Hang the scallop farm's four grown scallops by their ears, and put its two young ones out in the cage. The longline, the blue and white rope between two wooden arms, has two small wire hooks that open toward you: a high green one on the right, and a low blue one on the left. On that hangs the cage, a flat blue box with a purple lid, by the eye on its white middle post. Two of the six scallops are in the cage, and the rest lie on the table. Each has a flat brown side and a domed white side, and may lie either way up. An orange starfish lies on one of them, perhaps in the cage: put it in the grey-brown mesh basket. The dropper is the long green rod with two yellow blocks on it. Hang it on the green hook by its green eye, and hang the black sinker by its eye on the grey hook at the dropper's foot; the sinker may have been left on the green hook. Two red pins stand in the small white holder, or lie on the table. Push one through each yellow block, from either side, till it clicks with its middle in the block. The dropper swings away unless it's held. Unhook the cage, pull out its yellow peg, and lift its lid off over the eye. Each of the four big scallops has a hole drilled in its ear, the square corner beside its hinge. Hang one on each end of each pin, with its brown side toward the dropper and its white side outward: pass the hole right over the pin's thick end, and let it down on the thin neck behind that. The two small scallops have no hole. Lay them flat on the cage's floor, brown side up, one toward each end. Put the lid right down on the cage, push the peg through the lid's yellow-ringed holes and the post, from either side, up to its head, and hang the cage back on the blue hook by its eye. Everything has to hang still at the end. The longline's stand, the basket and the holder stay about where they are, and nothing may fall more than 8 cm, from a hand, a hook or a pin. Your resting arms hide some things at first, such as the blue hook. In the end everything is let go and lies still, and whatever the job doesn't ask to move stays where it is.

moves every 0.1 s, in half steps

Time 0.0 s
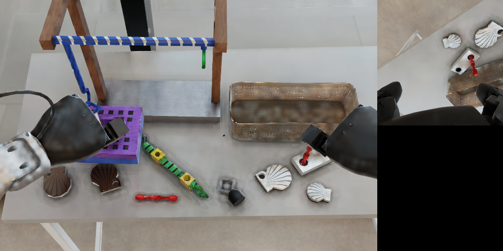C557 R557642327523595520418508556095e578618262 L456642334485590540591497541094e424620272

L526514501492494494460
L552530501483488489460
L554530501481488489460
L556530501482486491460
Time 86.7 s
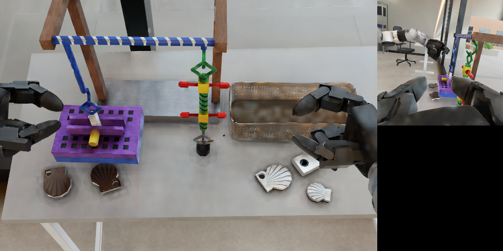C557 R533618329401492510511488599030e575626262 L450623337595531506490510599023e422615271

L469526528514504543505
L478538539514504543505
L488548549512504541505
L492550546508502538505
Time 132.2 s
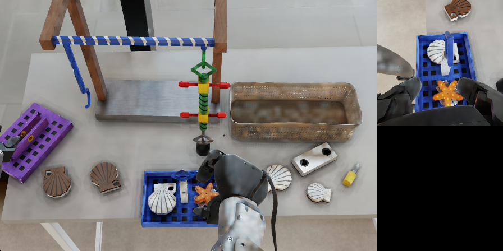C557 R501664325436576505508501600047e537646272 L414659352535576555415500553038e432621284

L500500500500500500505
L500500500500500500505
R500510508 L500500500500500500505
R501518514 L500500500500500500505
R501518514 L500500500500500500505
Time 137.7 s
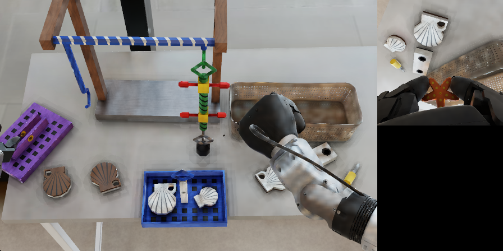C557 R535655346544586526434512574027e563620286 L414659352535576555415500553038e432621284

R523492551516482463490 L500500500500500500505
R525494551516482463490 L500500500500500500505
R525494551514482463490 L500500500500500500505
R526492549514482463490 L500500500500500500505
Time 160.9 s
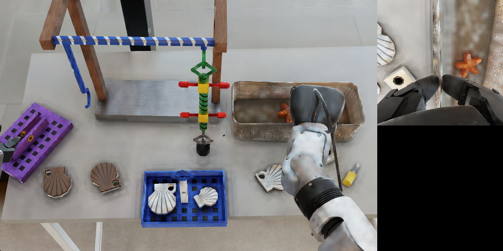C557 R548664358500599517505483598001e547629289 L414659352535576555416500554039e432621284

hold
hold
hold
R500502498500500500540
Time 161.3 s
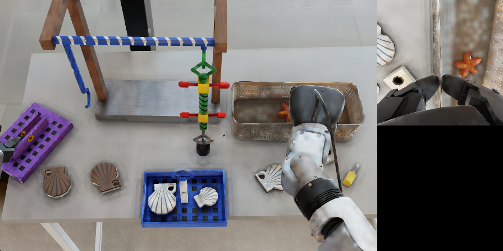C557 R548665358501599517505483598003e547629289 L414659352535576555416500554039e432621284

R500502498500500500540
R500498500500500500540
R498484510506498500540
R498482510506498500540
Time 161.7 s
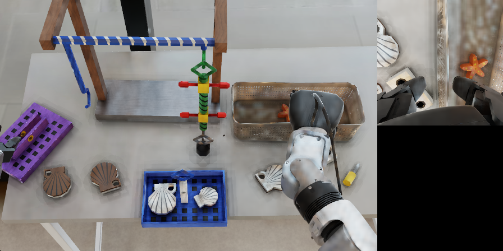C557 R548666357500599515505485599040e547630289 L414659352535576555416500554039e432621284

R498486508506500498532
R500490506504500498522
R502494504502500498514
R502498502500500500510
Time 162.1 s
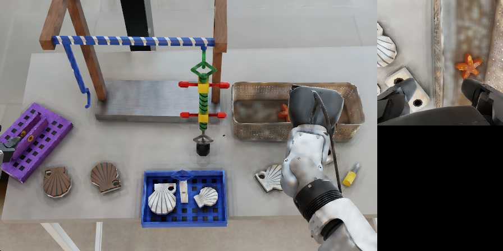C557 R547665358500599517504483598059e547629289 L414659352535576555416500553039e432621284

R502500500500500500508
R502500500500500500506
R500500500500500500505
R500500500500500500505
R500500500500500500505
R500482498500500500505
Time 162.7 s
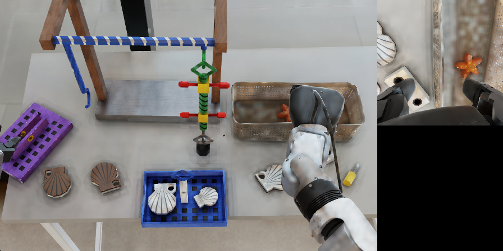C557 R548665358500599517504483598062e548629289 L414659352535576555416500554039e432621284

R500462496500500500505
R500450492498496500500
R495450488496490500500
R487468483494478498500
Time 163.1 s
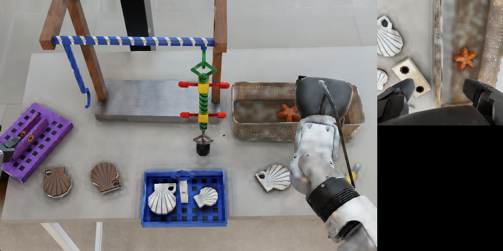C557 R549658357500599516503484599062e552627288 L414659352535576555416500554039e432621284

R485484477492470498500
R468510464488460499500
R465528450484460499500
R453536444484460501500
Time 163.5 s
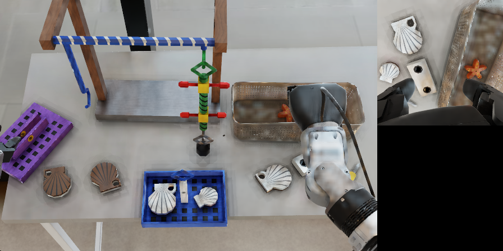C557 R545658350501600510480490597062e560627284 L414659352535576555416500554039e432621284

R459532446486466501500
R468528454488472501500
R478518469492482502500
R483516475494486502500
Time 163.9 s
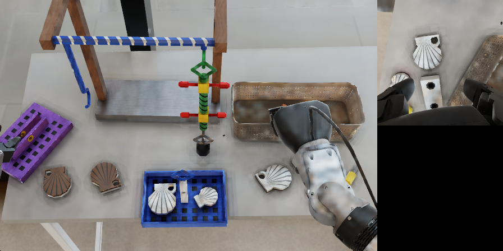C557 R540662343500600504464496593062e563628280 L414659352535576555416500554039e432621284

R485516477494488502500
R487516477494488502500
R489512479494490502500
R491510482496492502500
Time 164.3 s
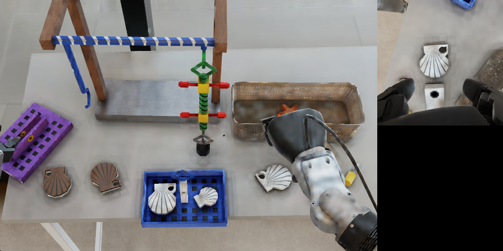C557 R538664340501600502458498591062e564628279 L414659352535576555416500554039e432621284

R491510482496494502500
R493512482496494502500
R493510484496494502500
R495508488496494502500
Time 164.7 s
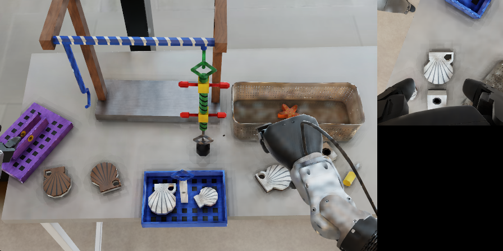C557 R536665338500600501453500588062e565628278 L414659352535576555416500554039e432621284

R498506492
R502506494
R502504496
R502504496
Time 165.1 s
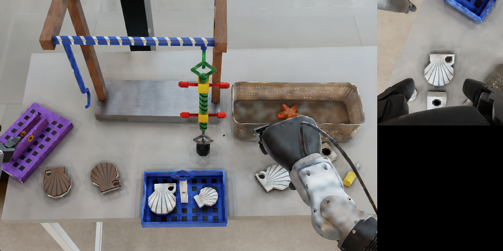C557 R536665337501600501452500588062e565628278 L414659352535576555416500554039e432621284

R502504496
R502504496
hold
hold
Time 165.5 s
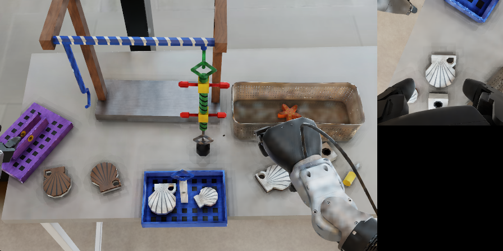C557 R536666337500600499452500588062e565629277 L414659352535576555416500553039e432621284

hold
hold
hold
R500514500
R500526500
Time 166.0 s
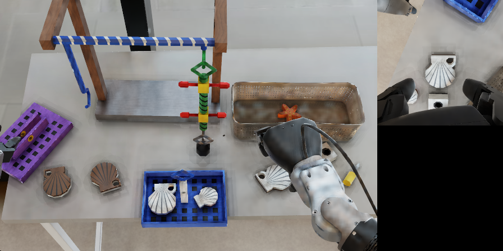C557 R536667337499600500453500588062e565629277 L414659352535576555416500553039e432621284

R500530502
R500528500
R500524500
R500522498
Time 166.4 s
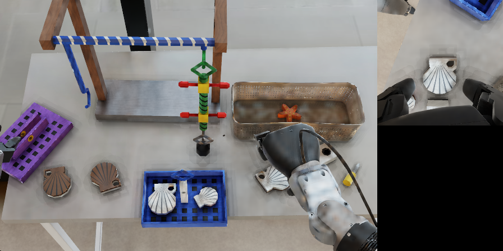C557 R536671337499600500453500588062e563631277 L414659352535576555416500553039e432621284

R500518498
R498518498
R498518500
R498518498
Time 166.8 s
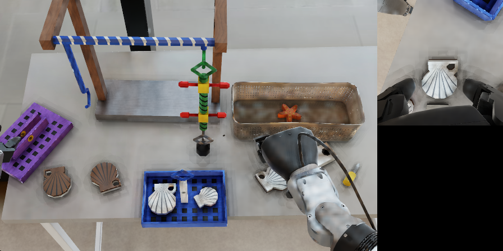C557 R536673337499600500453500588062e563632277 L414659352535576555416500553039e432621284

R500514498
R500508498
R498504498
R498504498
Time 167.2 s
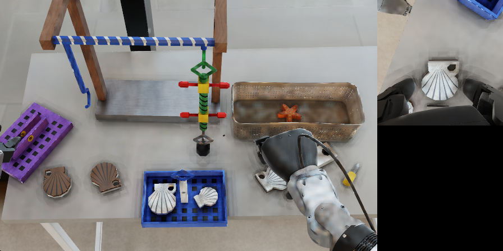C557 R536674337499600500453500588062e562632277 L414659352535576555416500553039e432621284

R498504498
R498504498
hold
hold
hold
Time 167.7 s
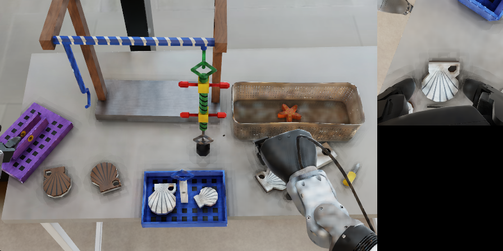C557 R536675337499600500453500588062e562632277 L414659352535576555416500553039e432621284

R500500500500500500460
R500500500500500500460
R500500500500500500460
R500500500500500500460
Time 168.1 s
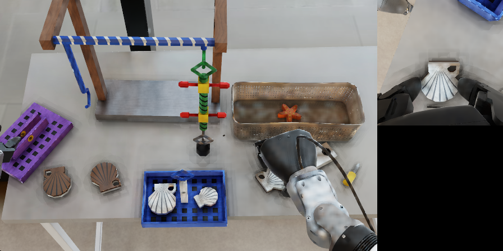C557 R536675337499600500453500588046e562632277 L414659352535576555416500553039e432621284

R500500500500500500460
R500500500500500500460
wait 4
R500480500
R500462500
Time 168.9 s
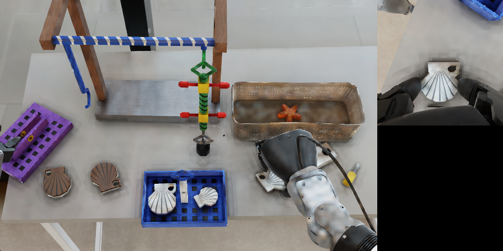C557 R536674336500600499452501588046e563632277 L414659352535576555416500553039e432621284

R498444504500500510490
R493434510505500518490
R487438513503500530490
R481446513504500538490
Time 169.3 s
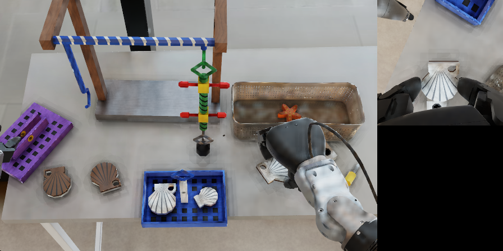C557 R535666337492600500453497588046e565629276 L414659352535576555416500553039e432621284

R481450515504500544490
R481452515506498548490
R485456515504500548490
R485456515504500548490
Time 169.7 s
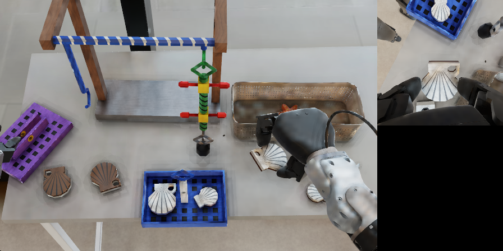C557 R532658340465593502455481587046e566629276 L414659352535576555416500553039e432621284

R485456517506500548490
R483456515506500550490
R483456515504500550490
R483454515504500550490
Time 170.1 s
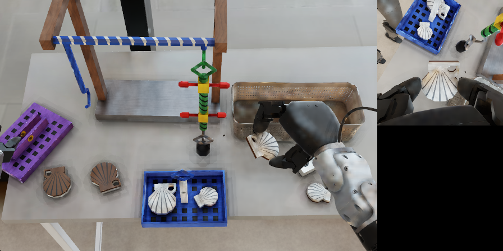C557 R528653342441580504462468587046e565630276 L414659352535576555416500553039e432621284

R483454515504498550490
R485454515506500550490
R485454515506500550490
R487452515506500550490
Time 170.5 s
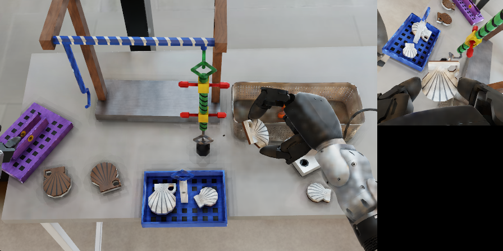C557 R525647344423564505471458586046e563632276 L414659352535576555416500553039e432621284

R487454515504500548490
R485452515506498550490
R485448517506498550490
R485448515508498550490
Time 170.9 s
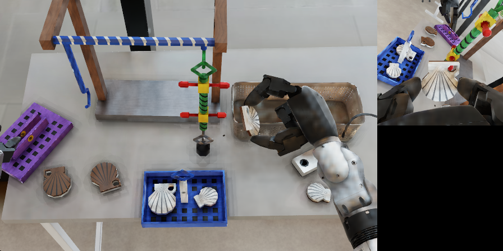C557 R522641347407537506486449585046e558634279 L414659352535576555416500553039e432621284

R485450513506498548490
R487450513506498548490
R483448513506498548490
R485450513508498548490
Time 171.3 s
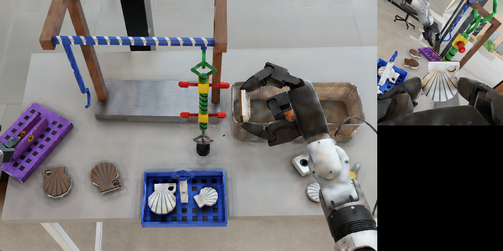C557 R519634349401510507500446584046e553636281 L414659352535576555416500553039e432621284

R488464509506498532490
R496476504505498516490
R498484500504498506490
R496484498504496504490
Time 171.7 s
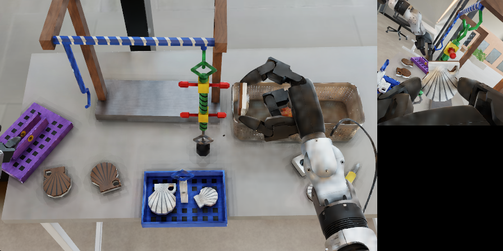C557 R518632350400501508506445583046e550636282 L414659352535576555416500553039e432621284

R496484498504496504490
R496486500
R496488500
R498494500
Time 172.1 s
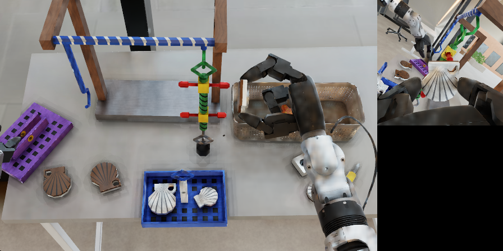C557 R518630350400499507506444582046e550636283 L414659352535576555416500553039e432621284

R496498498
hold
hold
hold
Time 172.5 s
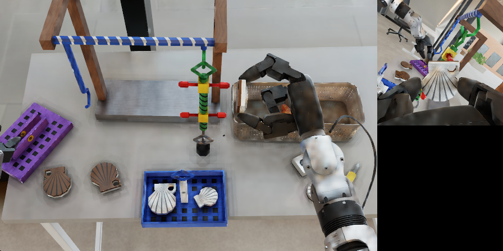C557 R518630350400499506505444582046e550636283 L414659352535576555416500553039e432621284

hold
R490500500
R476500501498500500490
R470500501
R468502502
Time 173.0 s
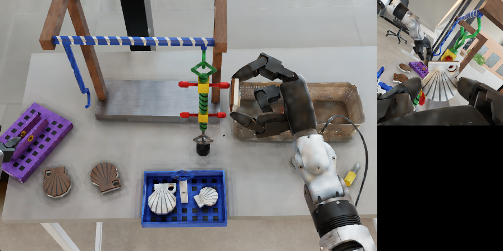C557 R515630350400498506506444583046e549636283 L414659352535576555416500553039e432621284

R472502503
R474500501
R482500501
R484500501
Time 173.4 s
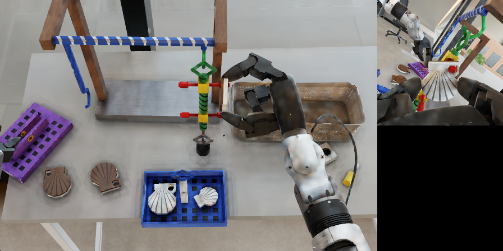C557 R511630350400498506506445583046e547636283 L414659352535576555416500553039e432621284

R482502501
R482502501
R486502501
R488506501
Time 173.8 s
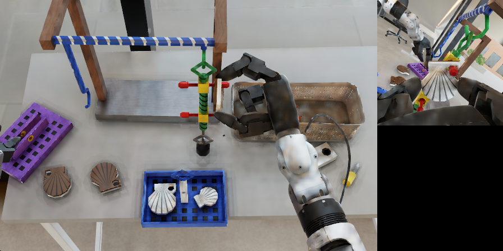C557 R509630350400498506506445583046e546636283 L414659352535576555416500553039e432621284

R492506500
R494504500
hold
hold
